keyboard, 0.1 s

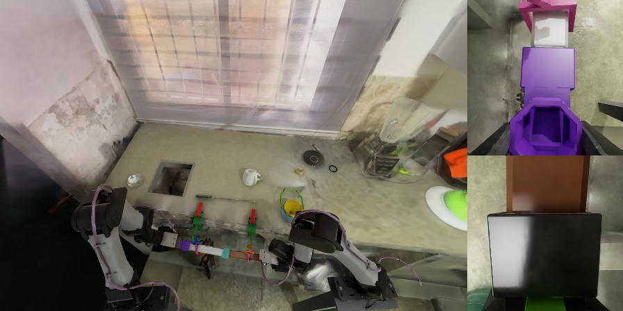R 180 1045 233, -32 93 17, 8 -15 99, 32. L -269 961 285, 55 83 5, -12 13 -98, 39. Camera 875, 0 77 64, 100 0 0

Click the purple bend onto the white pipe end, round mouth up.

R> a2 r1 w1 j1 x11 L> d3 s1 x11
